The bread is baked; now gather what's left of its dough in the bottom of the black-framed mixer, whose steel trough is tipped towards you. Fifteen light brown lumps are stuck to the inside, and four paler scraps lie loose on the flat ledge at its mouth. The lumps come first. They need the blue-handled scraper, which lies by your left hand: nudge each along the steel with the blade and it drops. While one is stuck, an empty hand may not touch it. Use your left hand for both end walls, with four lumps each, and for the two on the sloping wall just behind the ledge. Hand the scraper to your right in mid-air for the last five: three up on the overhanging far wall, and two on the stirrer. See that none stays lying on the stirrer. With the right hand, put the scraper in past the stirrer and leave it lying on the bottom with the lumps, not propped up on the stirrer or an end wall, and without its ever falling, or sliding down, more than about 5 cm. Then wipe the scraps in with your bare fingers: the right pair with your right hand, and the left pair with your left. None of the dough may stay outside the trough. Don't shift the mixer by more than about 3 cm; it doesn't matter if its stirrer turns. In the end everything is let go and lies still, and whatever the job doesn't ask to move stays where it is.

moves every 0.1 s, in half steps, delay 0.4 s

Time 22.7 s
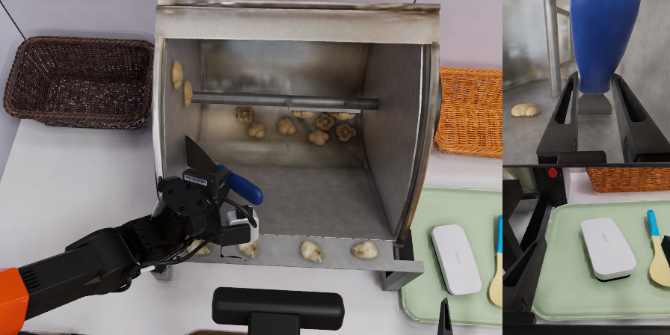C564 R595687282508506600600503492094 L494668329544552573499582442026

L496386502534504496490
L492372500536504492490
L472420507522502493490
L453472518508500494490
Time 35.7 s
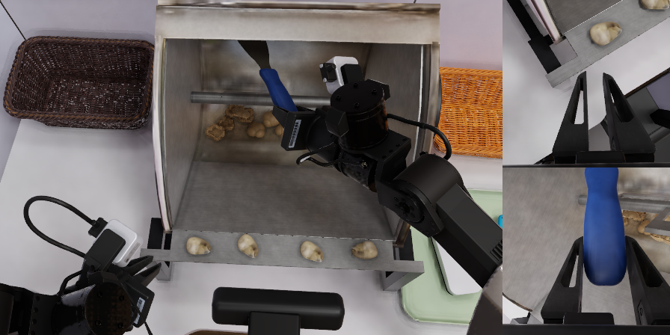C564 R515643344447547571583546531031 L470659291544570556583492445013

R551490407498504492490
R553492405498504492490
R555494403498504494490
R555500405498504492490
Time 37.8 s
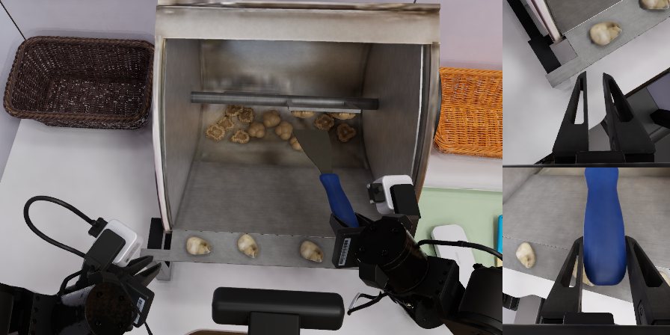C564 R536654307468564570594530516031 L470659291544570556583492445013

R503494520508498500490
R500486538
R496492538
R491510524
R491520516500500496490
R491518516
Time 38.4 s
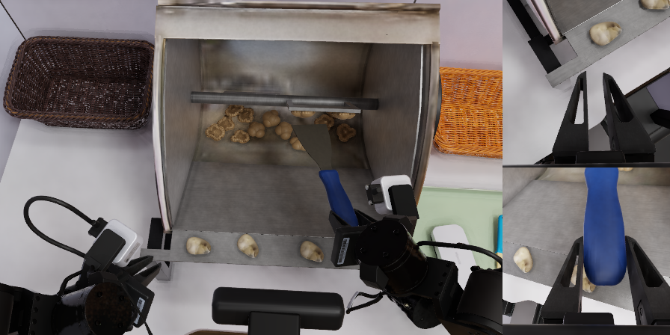C564 R536653309468561573594528518031 L470659291544570556583492445013

R492528492
R496536470
R530516460500502496490
R566484467502506494490
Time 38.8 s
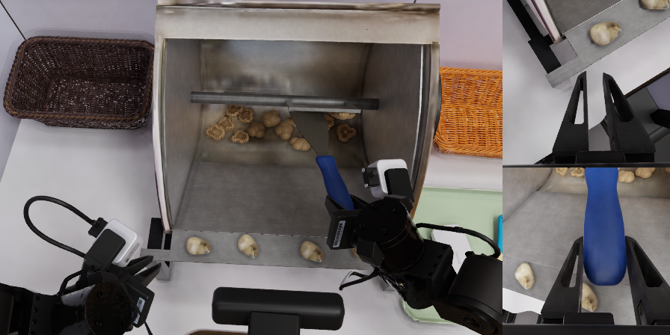C564 R535653314468560574594529518031 L470659291544570556583492445013

R583462472504508496490
R585460474506508496490
R552468505
R518476533
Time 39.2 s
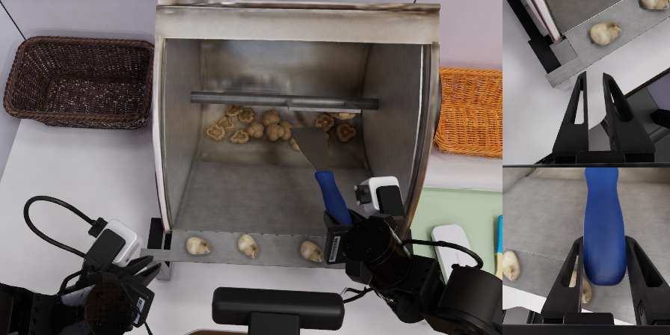C564 R537659310472562573596524516031 L470659291544570556583492445013

R500494536
R495512524
R493518516
R493518516
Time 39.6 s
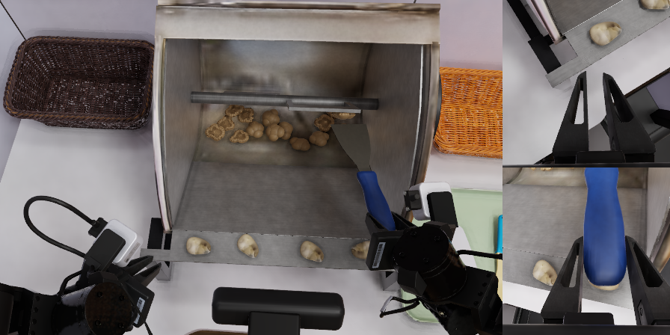C564 R549653307477561576597521513031 L470659291544570556583492445013

R496528492
R498536470
R487534485496490492490
R475522513493482486490
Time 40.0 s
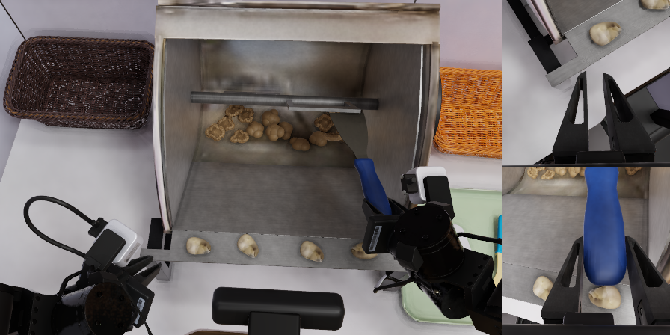C564 R549653313476560576597522512031 L470659291544570556583492445013

R454524544491474478490
R441538559486466471490
R433548569484464469490
R432552574484464467490
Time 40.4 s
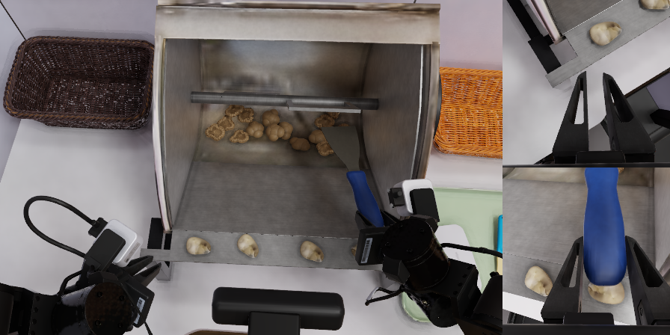C564 R547659311475562574597519516031 L470659291544570556583492445013

R436552571488464471490
R437552569489466473490
R455542552491476478490
R464532540493482486490
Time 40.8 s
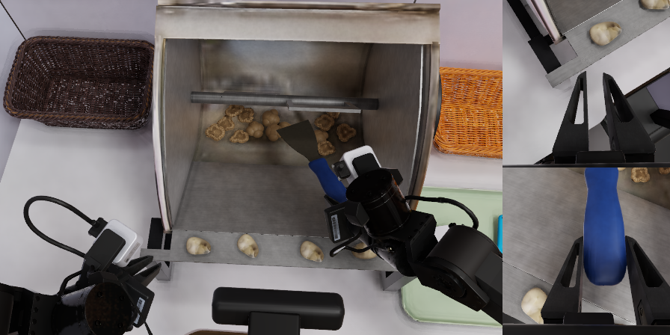C564 R535665321471573562592502540031 L470659291544570556583492445013

R483520519496490494490
R494508508
hold
hold
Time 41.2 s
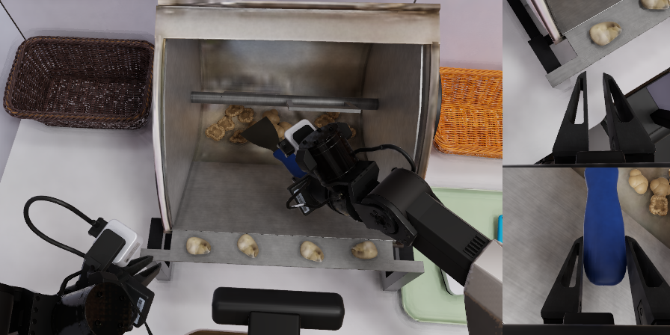C564 R525672333472581552581490558031 L470659291544570556583492445013

hold
R487510515
R471522529502502502490
R456538546504502504490
R451550551502502502490
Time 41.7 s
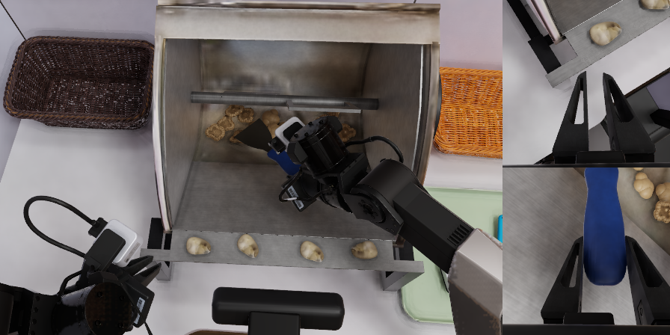C564 R523674334472582550579490560031 L470659291544570556583492445013

R455554556502504502490
R459558560502504502490
R475556551
R490552545
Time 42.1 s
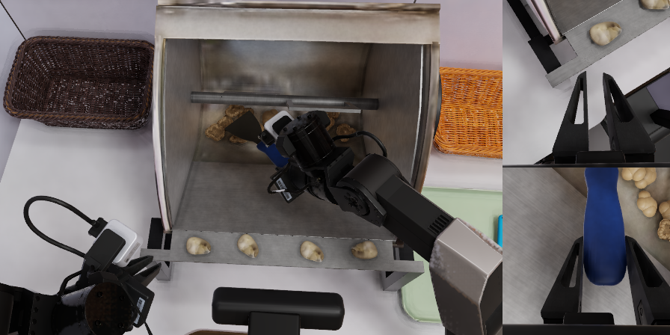C564 R519677339470580552579490560031 L470659291544570556583492445013

R499546526498500494490
R501540512498500492490
R502538504495500490490
R504542502493498490490
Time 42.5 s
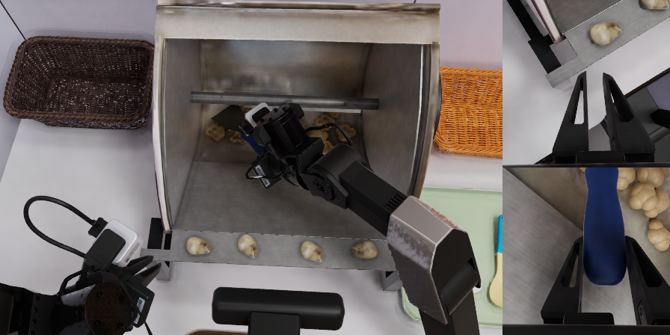C564 R511688351470579554581491558031 L470659291544570556583492445013

R504534500494498492514
R504522496496500494513
R504512496498500496510
R502506498
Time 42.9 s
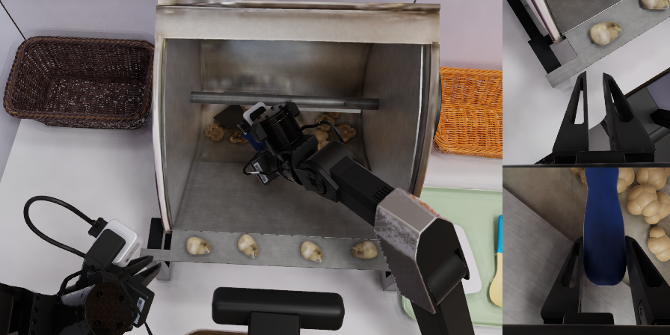C564 R511693354472580554580489559032 L470659291544570556583492445013

R502506498
R502504498
R502504498
R502504498
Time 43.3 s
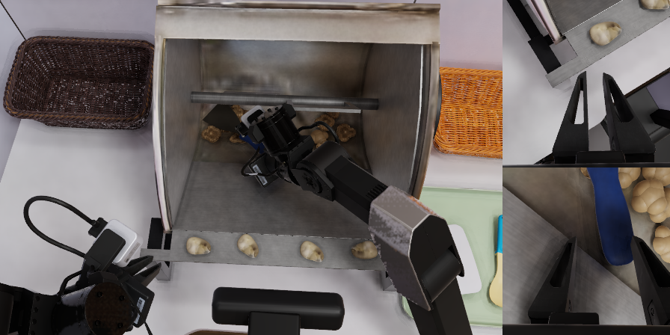C564 R511696354473581552580488559043 L470659291544570556583492445013

hold
hold
hold
hold
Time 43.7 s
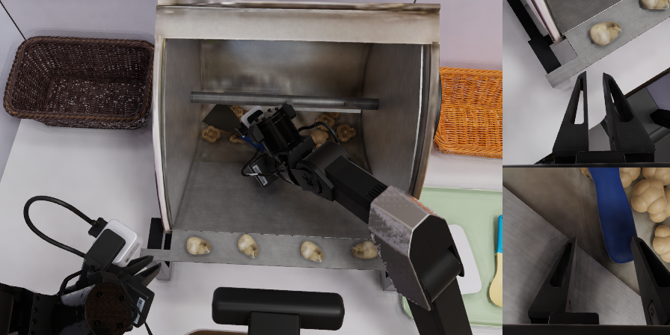C564 R511696354474581552579488559043 L470659291544570556583492445013

R505482488
R511462477
R514446463
R512436455500498504500
R514430429501496510491
R517428411499494512491
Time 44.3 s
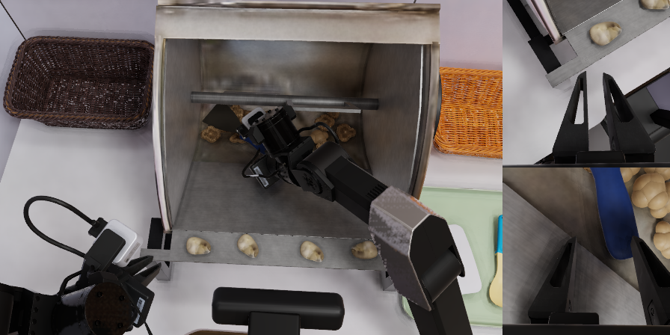C564 R512696353475582551579487559043 L470659291544570556583492445013

R519424395499490514487
R521420393501490516491
R524424389503490518487
R526428387503488520491
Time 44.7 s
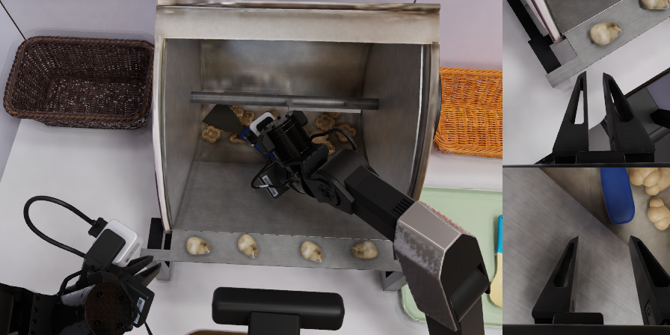C564 R515688345474582551579488560039 L470659291544570556583492445013

R530436386503486520489
R532442384503484520493
R532458384499482522500
R532468386497480522500
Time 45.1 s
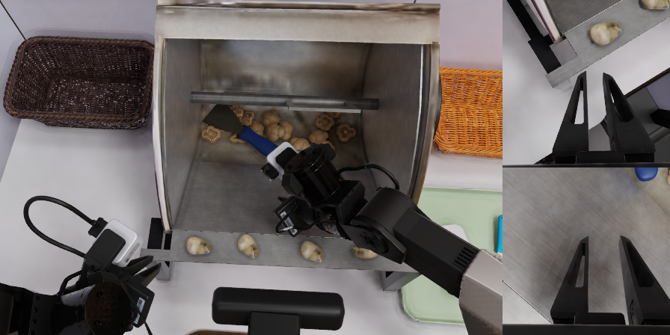C564 R519674322463580547575496566021 L470659291544570556583492445013

R525482409497484516500
R515490431499488512500
R506494464498494508500
R503496486
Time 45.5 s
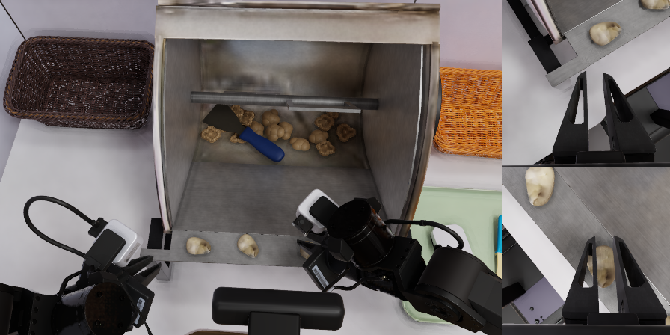C564 R524667300449575541567504574013 L470659291544570556583492445013

R500494498
R500496498
hold
R500496500
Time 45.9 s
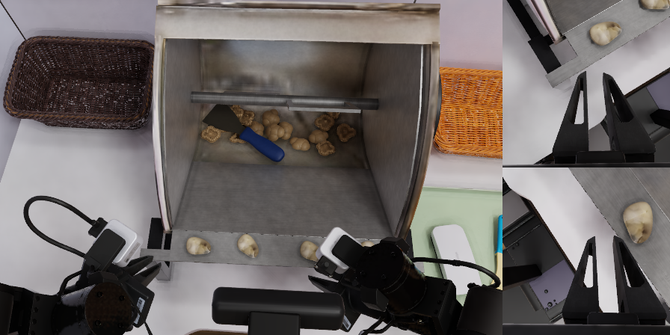C564 R526666288441572536560509579013 L470659291544570556583492445013

hold
hold
hold
R500506500
R500514500
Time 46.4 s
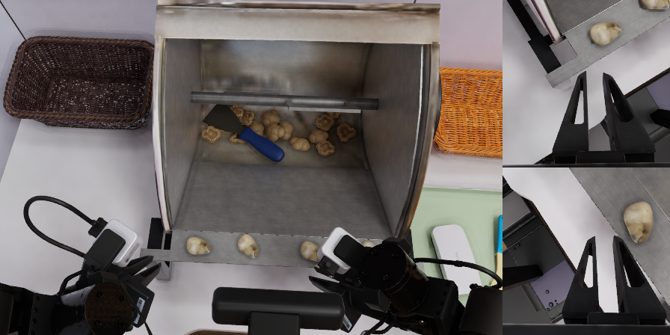C564 R526665288441572536560510579013 L470659291544570556583492445013

R502530504
R502538508
R502530508
R502518508
R501506528502502498500
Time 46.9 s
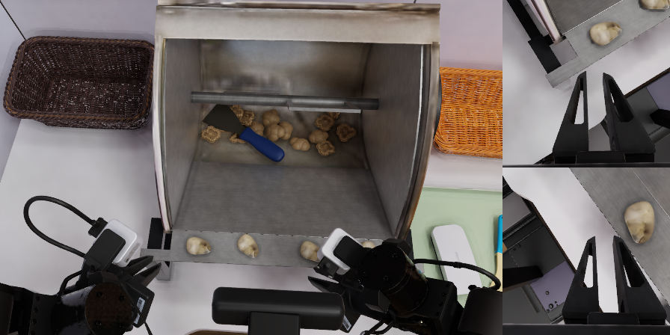C564 R526666288440572536560510579013 L470659291544570556583492445013

R502504546502504496500
R501504562502506494500
R502504570502506494500
R502506576500508494500
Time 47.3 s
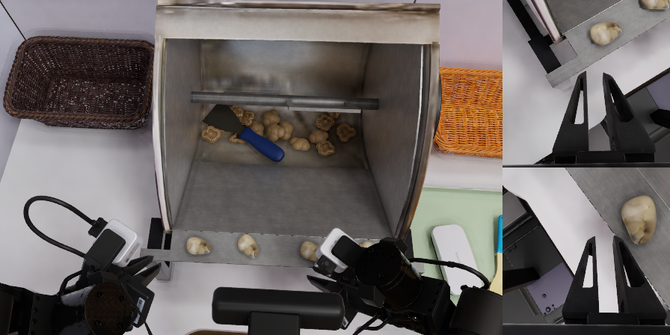C564 R527671290440571537561511579013 L470659291544570556583492445013

R502508580500508494500
R501488550500504496500
R499466518
R523470473500520498500
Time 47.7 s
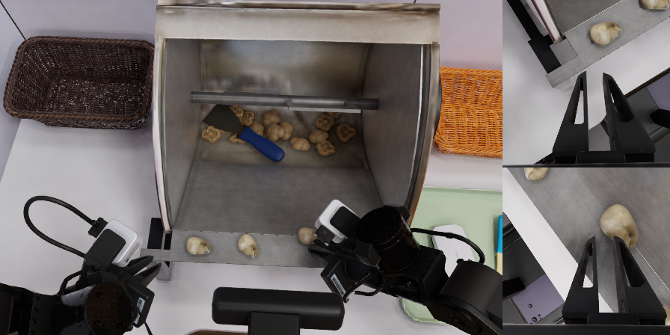C564 R527671300443572540563508577013 L470659291544570556583492445013

R549488445500540498500
R566502421500544498500
R568500420502546500500
R568500418502544498500
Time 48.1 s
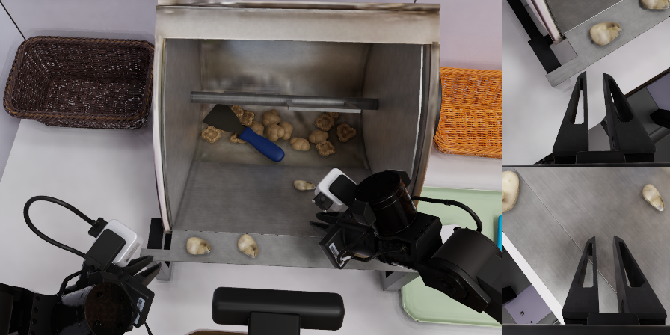C564 R528668310446573541567507574013 L470659291544570556583492445013

R566502421502542496500
R536518456500520496500
R508532492
R502528508
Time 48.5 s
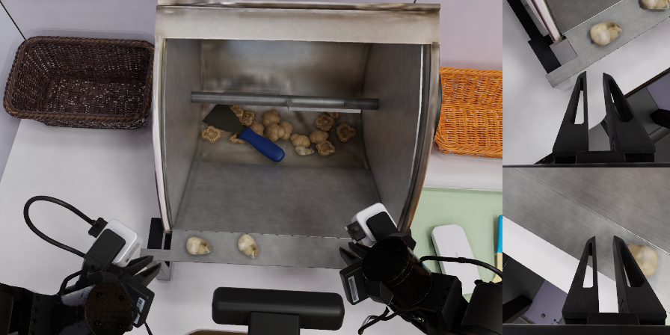C564 R541667297467573559591507542013 L470659291544570556583492445013

R505516510
R503504526
R504502542
R505500558502504500500
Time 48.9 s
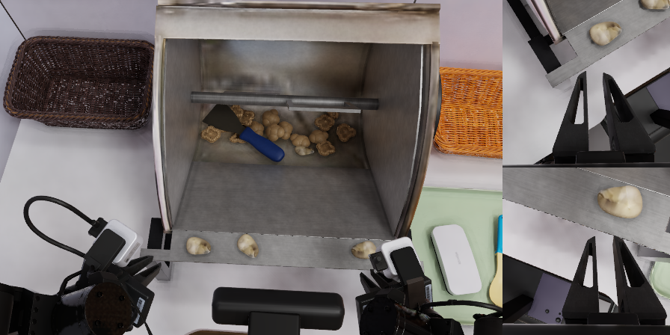C564 R547671289476574563596506529013 L470659291544570556583492445013

R505500564
R504502570500506496500
R504504572500506496500
R500484546
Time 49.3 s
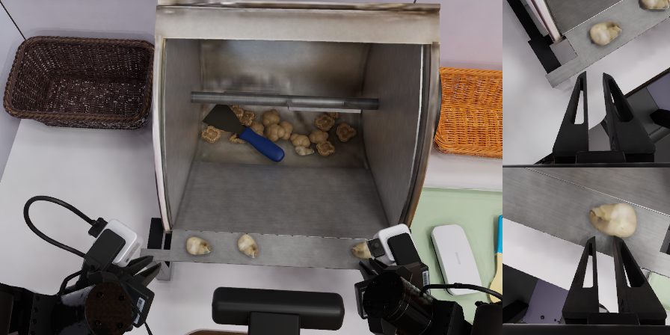C564 R548671295476574563595506530013 L470659291544570556583492445013

R501460518
R484452493494494502508
R469456482490488505508
R496450468488486505529
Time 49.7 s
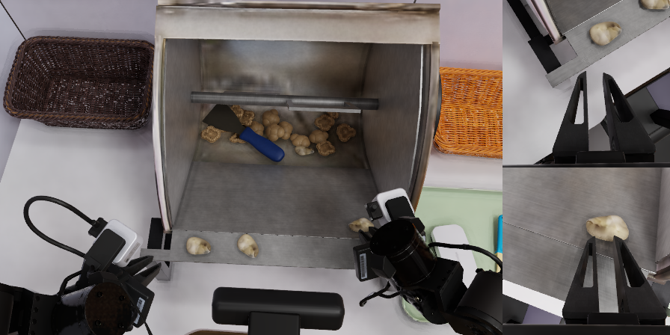C564 R549671307478573564596505528013 L470659291544570556583492445013

R530436458488486505526
R573446472500498500528
R597464487512510497517
R588488490512514493508
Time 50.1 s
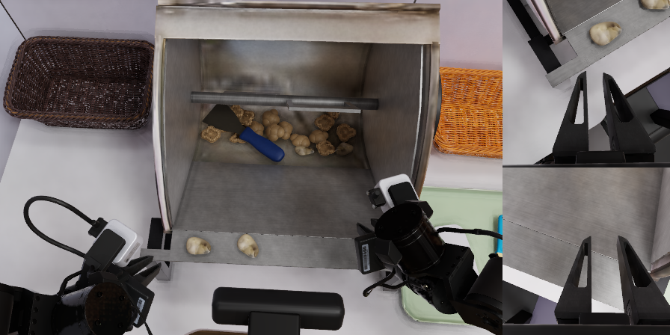C564 R547662306474576559595508531025 L470659291544570556583492445013

R566496491512514493500
R534500496508508496500
R512502499
hold
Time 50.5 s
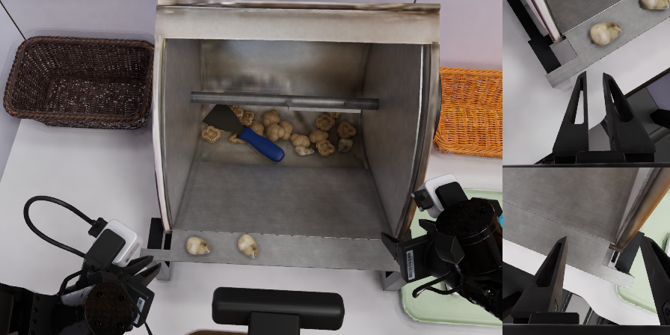C564 R557654302473576559594508532058 L470659291544570556583492445013

hold
hold
hold
hold
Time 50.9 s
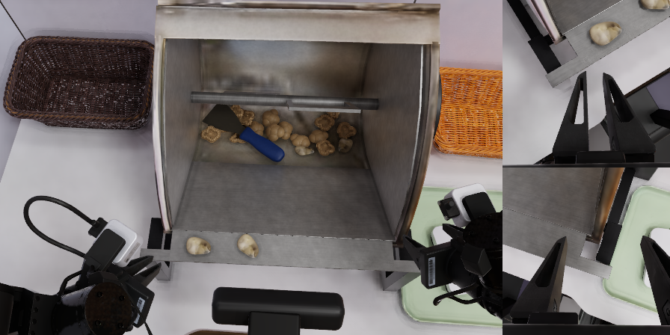C564 R565654300478574564596505527059 L470659291544570556583492445013

hold
L524518499
L550534497
L562548497
L566552497
L542552502
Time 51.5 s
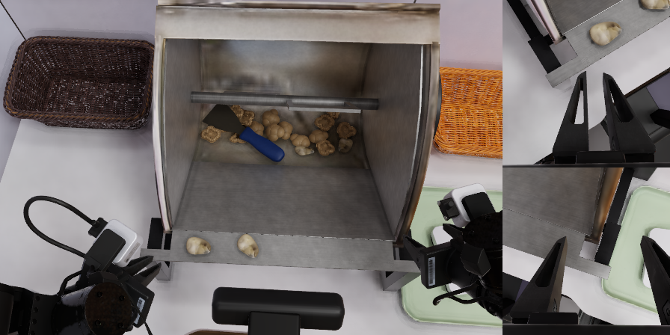C564 R566654301479574564596505527059 L470659291544570556583491445013

L518550507
L503534510
L499518512
L500506530502496502500
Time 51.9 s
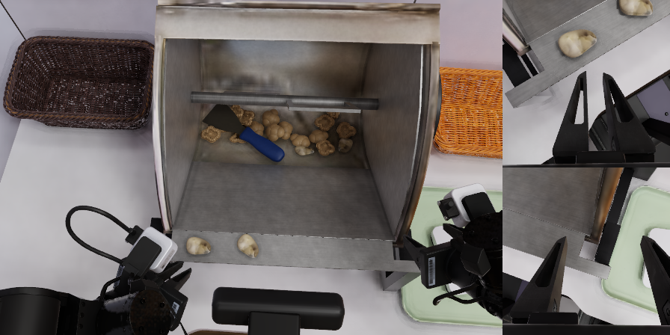C564 R566654301479574564596504527059 L481666291545570556583490445013

L498502548502492504500
L501500564500488504500
L504502572500486506500
L504504580500484506500
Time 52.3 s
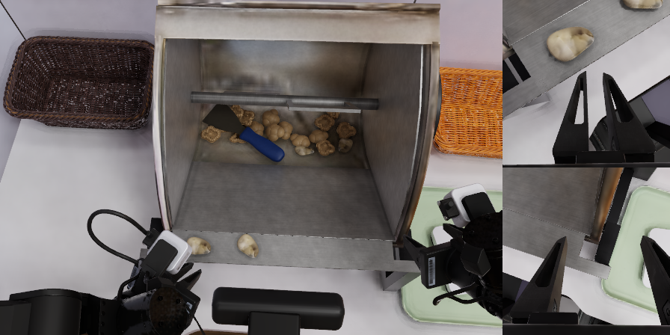C564 R566654301479574564596504527059 L483672292544570556583492444013

L504506582500486508500
L501486554500490506500
L501464524498494502500
L529472477496524500500
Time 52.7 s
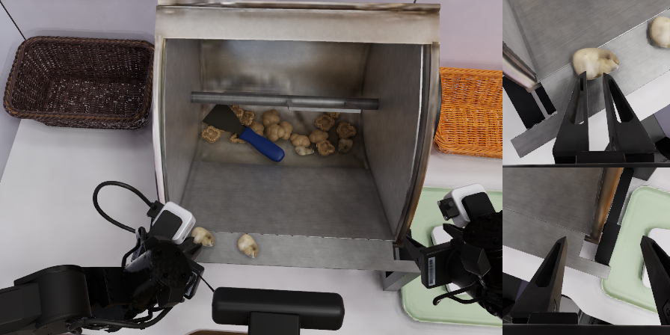C564 R566654301479574564596504527059 L482671302540571558585495448013

L555490443496550496500
L564504427496560496500
L562502427496562496500
L562500427496562494500
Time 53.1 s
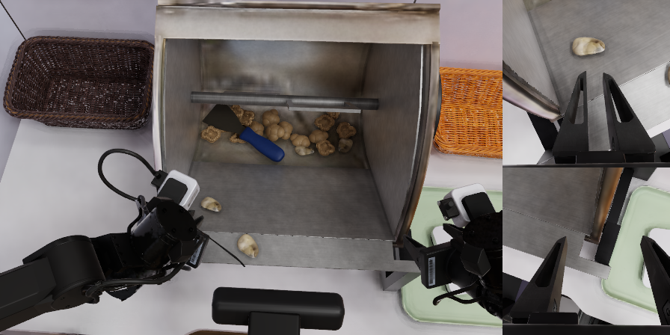C564 R566654301479574564596504527059 L484667311536572559587497451013

L560502429496560494500
L536520464498534498500
L514540497498508502500
L503536510
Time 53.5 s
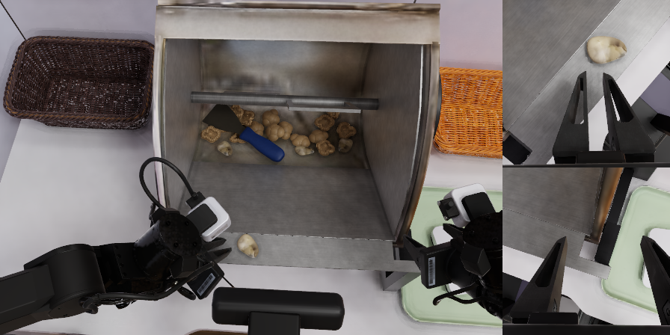C564 R566654301479574564596504527059 L496667297559572536559493419013

L501520512
L504508530502498502500
L504506546502496502500
L503506562502492504500
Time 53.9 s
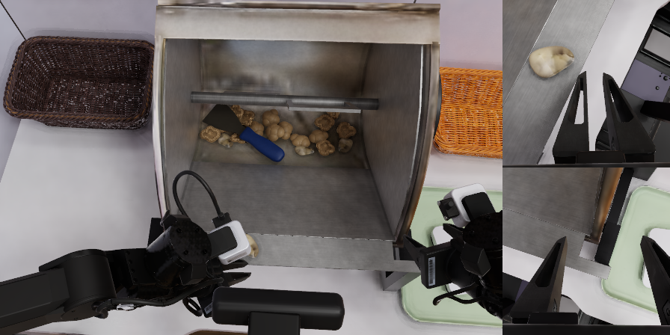C564 R566654301479574564596504527059 L502670290567571522540490409013

L506504572502490504500
L506506576502490504500
L504512578500490506500
L503490552498492504500
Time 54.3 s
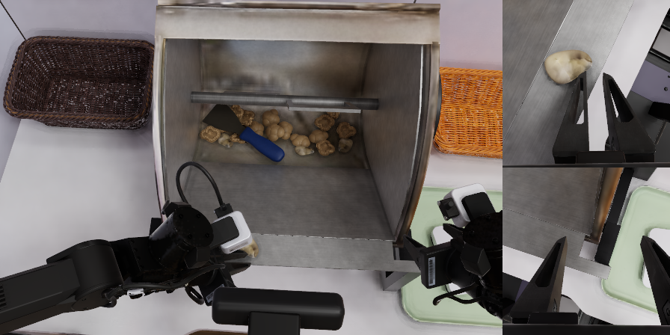C564 R566654301479574564596504527059 L503671296566572523541492409013

L501468524
L484456499500500500519
L465458490500500500519
L435450479500500500539
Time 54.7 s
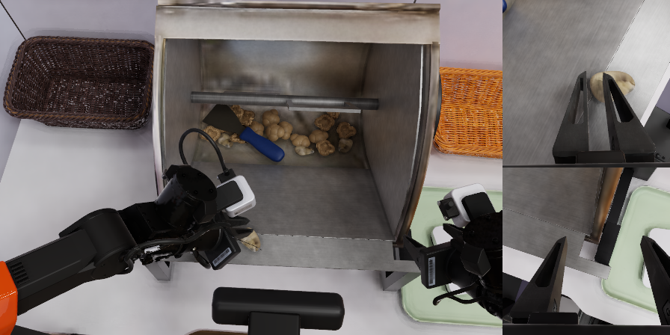C564 R566654301479574564596504527059 L503670309563572528546494411013

L419436474502500498530
L427440478504498496516
L441452483506496496500
L467474490
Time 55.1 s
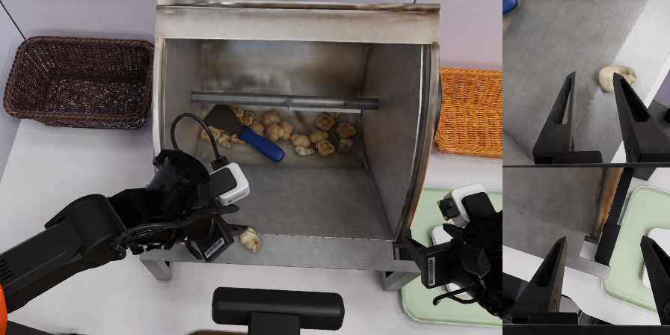C564 R566654301479574564596504527059 L499664308561574527546493412037

L488488497
L498496500
hold
hold
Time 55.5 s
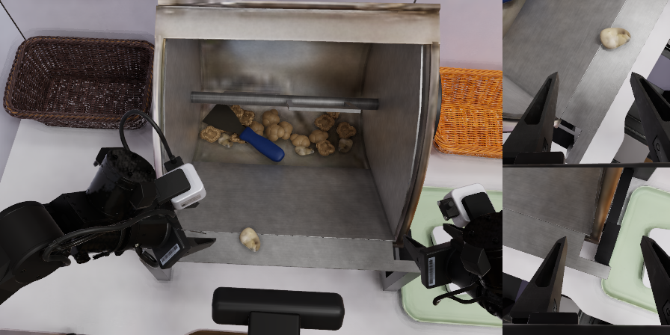C564 R566654301479574564596504527059 L487656305562574528547494412059

L512508491498502498487
L525518481498504498487
L542534464498508500468
L558544453496510498474
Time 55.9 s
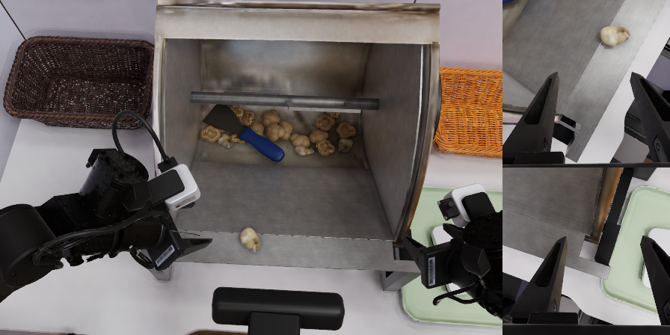C564 R566654301479574564596504527059 L486654304562573528547494412059

L561548447496512498477
L559550447496510500489
L548540456498508500494
L536532466498508502500
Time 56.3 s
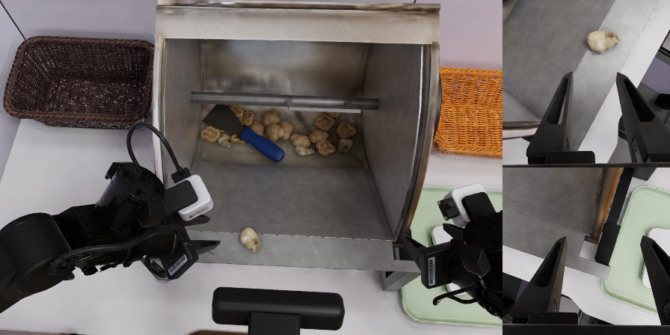C564 R566654301479574564596504527059 L490657301563572527546493412035

L519536487
L510544501
L503538510
L501522512
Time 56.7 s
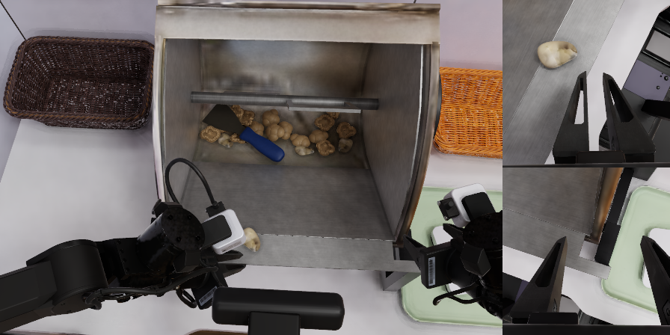C564 R566654301479574564596504527059 L501665292566571522541490409012

L501510528500496502500
L502506544502494502500
L505508560502492504500
L507506568502492504500
